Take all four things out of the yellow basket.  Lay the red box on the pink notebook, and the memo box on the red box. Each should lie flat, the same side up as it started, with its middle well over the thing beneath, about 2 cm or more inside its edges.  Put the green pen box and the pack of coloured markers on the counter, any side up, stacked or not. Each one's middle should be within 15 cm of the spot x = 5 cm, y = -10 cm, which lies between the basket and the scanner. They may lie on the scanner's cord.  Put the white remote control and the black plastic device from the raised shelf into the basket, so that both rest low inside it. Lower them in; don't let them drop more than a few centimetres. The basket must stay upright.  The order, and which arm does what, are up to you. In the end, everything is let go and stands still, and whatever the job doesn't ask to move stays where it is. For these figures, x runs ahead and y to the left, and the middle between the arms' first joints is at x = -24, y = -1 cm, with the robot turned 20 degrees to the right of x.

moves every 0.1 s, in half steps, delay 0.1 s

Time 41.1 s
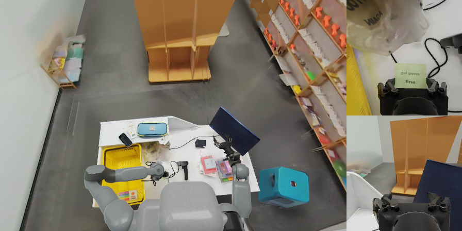C562 R579801370472529591596502529090e591785209 L473856307501599514599501485079e389750281

L496568498e516538485
L493546497e508530482
L499522497500500500514
L500506500500500500511
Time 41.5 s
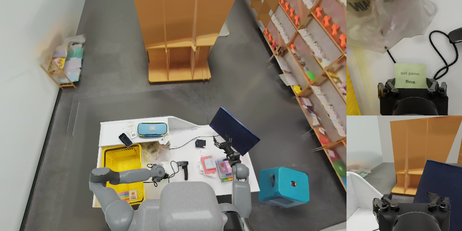C562 R579801370472529591596502529090e591785209 L473869307500599514599502486079e392757279

L503502499500500500509
hold
hold
hold
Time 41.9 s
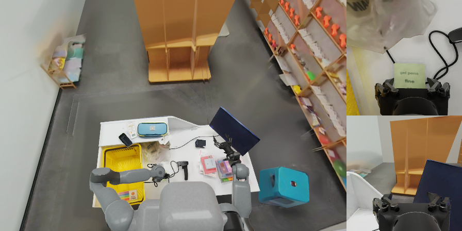C562 R579801370472529591596502529090e591785209 L473869307501599514599502485088e393757279

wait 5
L498486499
L498470499501502498500
L505432504505506494500
L507402508506510492500
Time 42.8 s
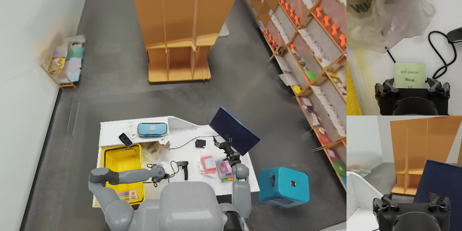C562 R579801370472529591596502529090e591785209 L472865306501599515599501484088e390755278

L515378516512518484500
L516368523518524480500e437442460
L506364520522528477500e428432441
L506364520523532473500
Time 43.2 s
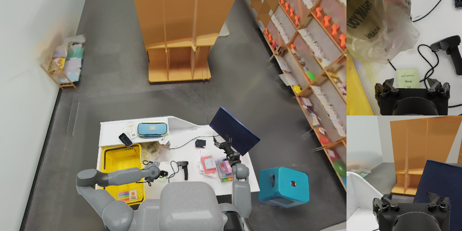C562 R579801370472529591596502529090e591785209 L474841310515596523595493471088e379744272

L479370517526530477500
L465376510528528478500
L444400496524526482500
L433422493521522488500
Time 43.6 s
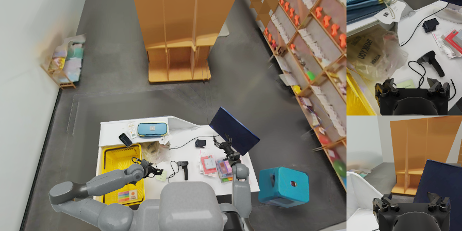C562 R579801370472529591596502529090e591785209 L469816313537586535584485448088e365726252

L420448492516518494500
L414462491512518499500
L404482493505518503500
L396496496502518505500
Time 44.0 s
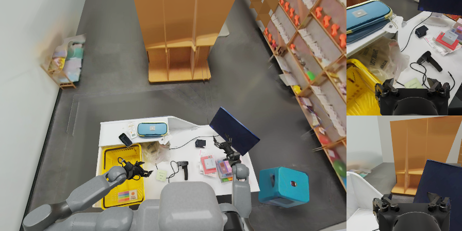C562 R579801370472529591596502529090e591785209 L454806310547580536573487433088e361711228

L388514499496522509495
L381526500490526513495
L384542497483530518495
L390556489477534520500
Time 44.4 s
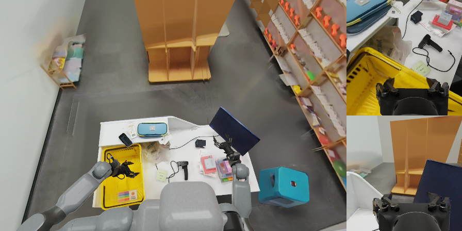C562 R579801370472529591596502529090e591785209 L432810308547586522559488420085e361707221

L414560463477534520500
L428562441481532522500
L456560409486532520500
L474560389489532519500
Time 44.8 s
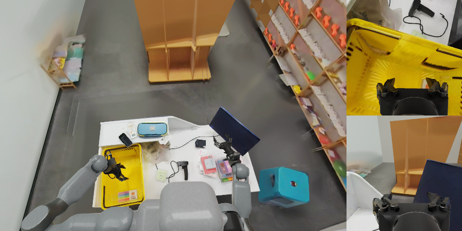C562 R579801370472529591596502529090e591785209 L416820300536593500541484410083e360711227

L487558375490528517500
L496560379493526515500
L500562399495520511500
L505560418497514507500
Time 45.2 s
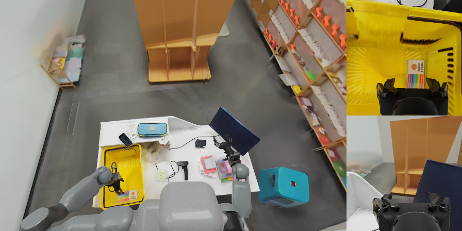C562 R579801370472529591596502529090e591785209 L410834278521597489524484404083e361708225

L504548453498508504500
L505536474
L501518494
L498506495
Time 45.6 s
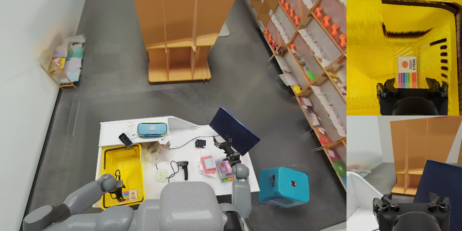C562 R579801370472529591596502529090e591785209 L411844268517598487518484403083e361710227

hold
hold
L500518500
L500534500
L496564498
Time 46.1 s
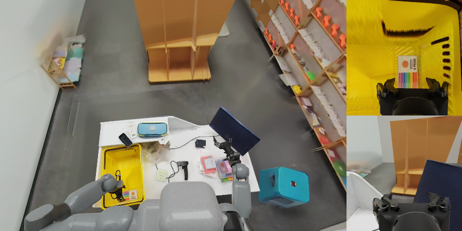C562 R579801370472529591596502529090e591785209 L411847268517598487518484403083e361712229

L494588499499500502500
L493576497
L494556495
L495528491
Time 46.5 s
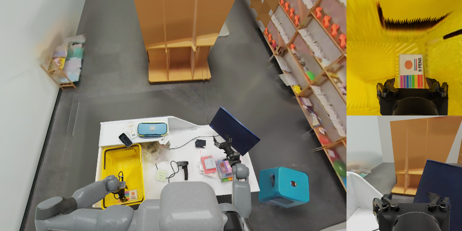C562 R579801370472529591596502529090e591785209 L411861269517598487517484403083e361719237

L501510483
L501504487
L501504494
L501508494
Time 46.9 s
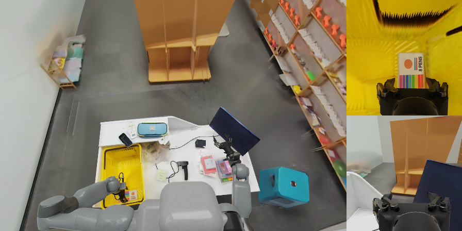C562 R579801370472529591596502529090e591785209 L411864268516598488517485403083e361721238

L501510494
L501508494
L499506493
L499504493
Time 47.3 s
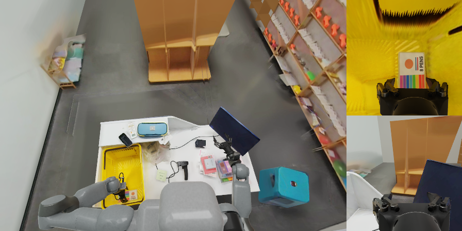C562 R579801370472529591596502529090e591785209 L411865268516598488518485403083e362722239

L501502494
L502502492
L502502492
L502500492
L502500492
L502500492
L501500494
L501500494
L501500494
L501500494
L501500494
L500500496
hold
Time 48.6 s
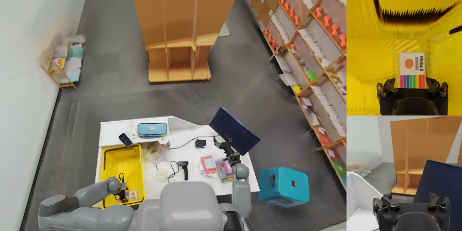C562 R579801370472529591596502529090e591785209 L410866267517598487518484403082e362722239

hold
L499500502504500500500
L498500504510500502500
L498502510513502501500
L499504517511502501500
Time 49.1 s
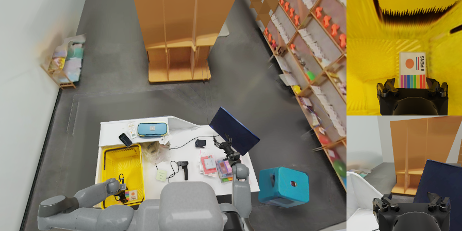C562 R579801370472529591596502529090e591785209 L410866268516598491518488402082e362721238

L496506522512500503500
L494506528516500503500
L499502517511500501460
L499498506503500499460
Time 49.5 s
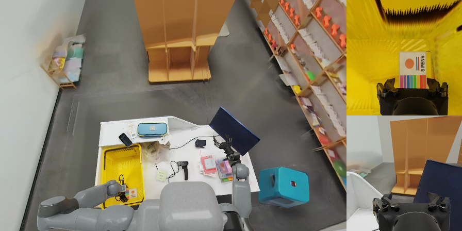C562 R579801370472529591596502529090e591785209 L410867271514599499518497402077e361721238

L498498508502500501460
L498498510502500501460
L499498511502500501460
L499498511503500499460
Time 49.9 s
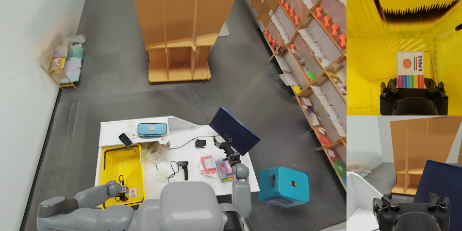C562 R579801370472529591596502529090e591785209 L410867271514599499518497402070e361721237

L499498511
L499498511
L498498510
L498498510
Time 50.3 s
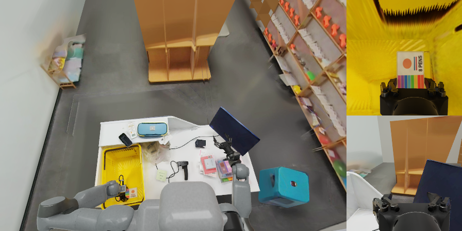C562 R579801370472529591596502529090e591785209 L410867271515599499517497402070e361721237

L498486508
L498476508
L502456505
L503440503
L505448504
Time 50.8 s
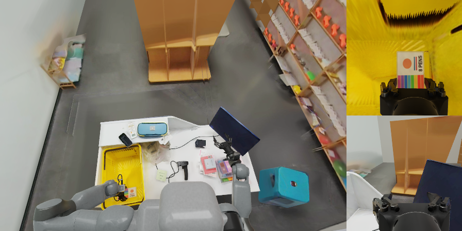C562 R579801370472529591596502529090e591785209 L409861271514599500518497402070e361717234

L506464505
L505482504
L502494505
hold
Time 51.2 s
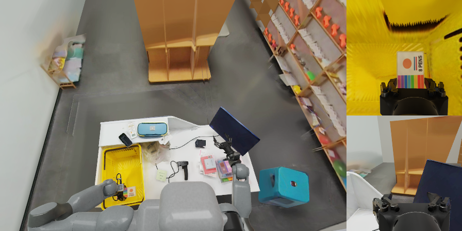C562 R579801370472529591596502529090e591785209 L410855271515599500518497402070e360713230

hold
L499484506
L499468511
L495444544497502503490
L495428573491504505490
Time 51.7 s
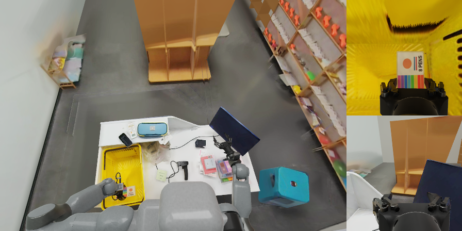C562 R579801370472529591596502529090e591785209 L409850273514599498518495402070e360712229

L495422612492506503490
L493426620490506502490
L490420617493506501490
L496414604495506497490
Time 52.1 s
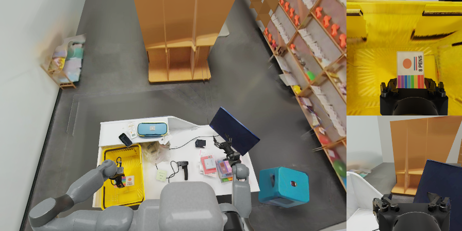C562 R579801370472529591596502529090e591785209 L408835291512599488513486402070e361715235

L511402576499506493490
L524392553502508490490
L548388520505510485490
L569388503507510481490
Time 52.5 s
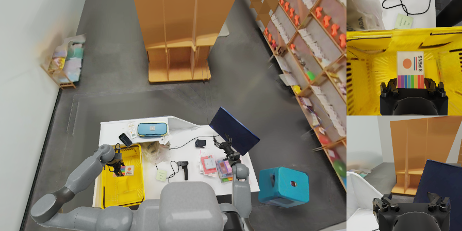C562 R579801370472529591596502529090e591785209 L412814304517597485507484402070e361717240

L593406490503510479490
L611424489499512478490
L623452486497512479490e507528538
L630472490497508479490e511538553
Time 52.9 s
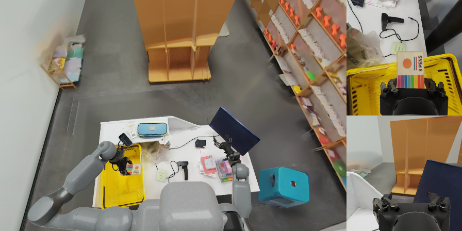C562 R579801370472529591596502529090e591785209 L428797302530594484499484401070e361715239

L636502481493504477490
L631520483494502480490
L622546479493496481490
L616564477494490484490
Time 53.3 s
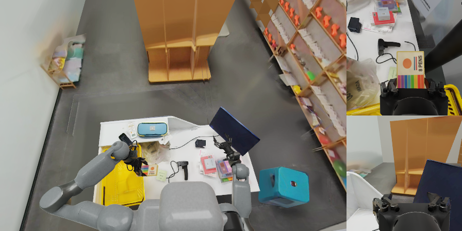C562 R579801370472529591596502529090e591785209 L456796300544588481494482402070e364723251

L602584470494484489490
L594592468496482489490
L579600466497482497490
L571604465498480504490
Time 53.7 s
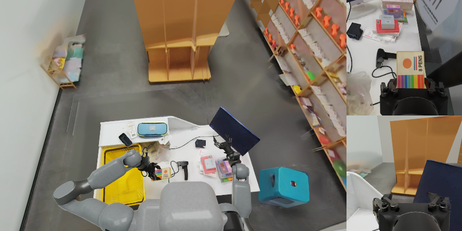C562 R579801370472529591596502529090e591785209 L480814297555583487506481402070e369735259

L554602468500482513490
L544600467502486521490
L532598473504488526490
L524598471504488530490
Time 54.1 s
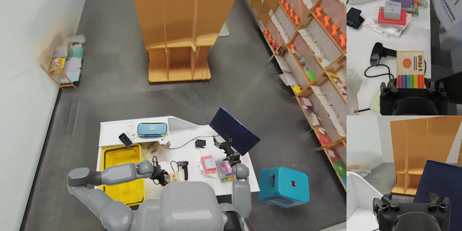C562 R579801370472529591596502529090e591785209 L491832293550587495520483404070e376734274

L519602473503488537490e625514626
L519606473503490541490e647534612
L511602485506494536490
L507598485503496528490
